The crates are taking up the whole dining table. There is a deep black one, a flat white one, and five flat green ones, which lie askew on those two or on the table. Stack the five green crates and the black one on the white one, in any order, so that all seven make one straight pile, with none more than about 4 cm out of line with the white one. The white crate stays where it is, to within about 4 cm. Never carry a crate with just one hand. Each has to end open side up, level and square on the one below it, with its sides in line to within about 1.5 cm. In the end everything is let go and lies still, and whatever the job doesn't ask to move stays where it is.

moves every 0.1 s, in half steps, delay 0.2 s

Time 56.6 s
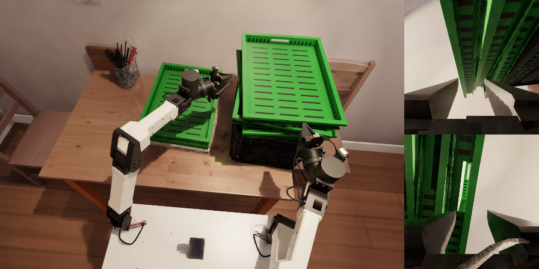C557 R588653361500499600488401499041 L534659420586506551492600500040

R516490499505506510500 L510486499499500492500
R516492499505506508500 L510486499499500492500
R518494498503506508500 L510486499499500492500
R514494497503506508500 L510486499501500494500
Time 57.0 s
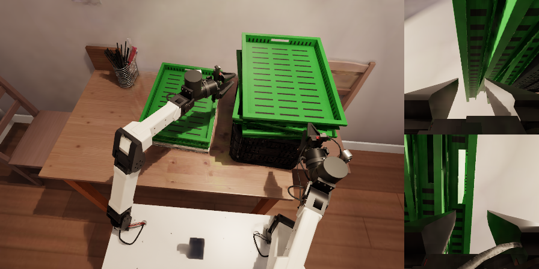C557 R592653361505499600496400499041 L537657419586503550497600499040

R508494497502504504500 L506490499
R504492498 L502494502
R502492498 L500496502
R502492498 L498496502
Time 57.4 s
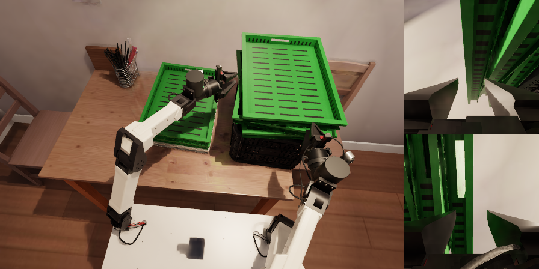C557 R593653361506499600500400499041 L539656419587501550500600499040

R502494498 L498496502
R500494498 L498496502
R500494498 L498496502
R502496498
R502496498
hold
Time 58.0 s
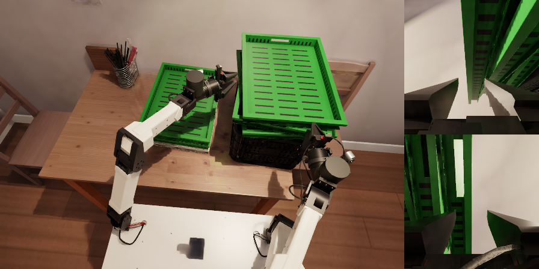C557 R594653361506499600500400499041 L539656419586500550500600499040

hold
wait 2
R501500512 L512498503
R500502522 L521498506
R502502522 L520502504
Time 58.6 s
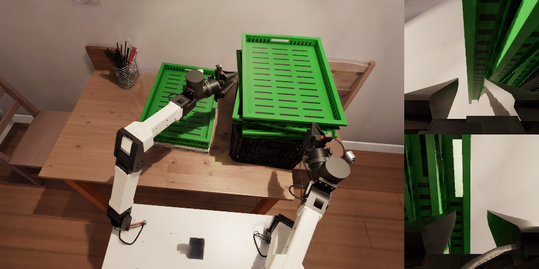C557 R594652361507498600499400498041 L539655419586499551501600500040

R502502518 L518508502
R501500516 L518506502
R501500516 L516506503
R501500512 L512508501
